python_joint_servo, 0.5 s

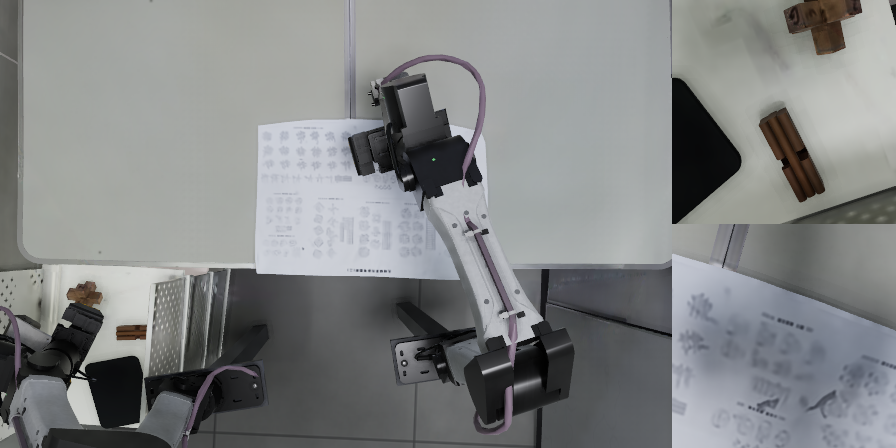R joints 9 95 75 -50 0 0, 374 -161 134, 34 6 -94, 15 -99 0, 94. L joints 63 84 33 -25 2 7, 119 444 1, 14 21 -97, 83 -56 0, 93. Camera 217 -45 990, 4 -1 -100, -15 -99 0
right.servo_j([0.158, 1.665, 1.317, -0.874, 0.008, 0.007])
right.gripper.move(0.094)
left.servo_j([1.093, 1.460, 0.578, -0.436, 0.038, 0.113])
left.gripper.move(0.093)

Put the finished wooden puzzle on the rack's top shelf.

finish()
